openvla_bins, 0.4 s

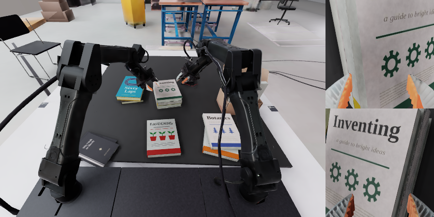R 102 -155 770, -61 45 65, 77 15 62, 42. L -46 -119 758, 56 45 70, 81 -47 -35, 44. Camera 539, 0 -72 -70

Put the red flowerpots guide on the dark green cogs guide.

127 129 128 128 128 127 119 128 127 127 129 127 128 120
